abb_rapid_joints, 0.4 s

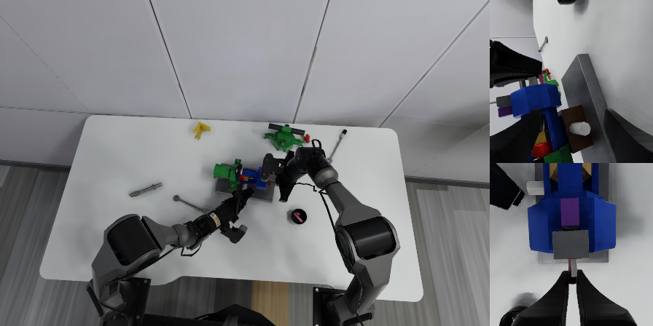R joints 19 112 -76 16 53 -72, 357 -133 79, 2 26 -97, 99 -15 -2, 7. L joints -50 119 -37 -5 -52 93, 302 -30 61, 63 -64 -43, -27 33 -90, 70. Camera 58 -45 958, 38 3 -92, 5 -100 -1
T_ROB_R: MoveAbsJ [19.2,112.2,-75.8,15.8,52.9,-72.1], vmax, fine, tool0;
T_ROB_R: g_MoveTo 7.2;
T_ROB_L: MoveAbsJ [-49.6,118.9,-37.3,-5.0,-52.3,93.5], vmax, fine, tool0;
T_ROB_L: g_MoveTo 70.2;

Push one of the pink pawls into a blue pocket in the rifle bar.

T_ROB_R: MoveAbsJ [19.2,111.9,-75.4,15.9,52.4,-72.2], vmax, fine, tool0;
T_ROB_R: g_MoveTo 3.1;
T_ROB_L: g_MoveTo 70.5;
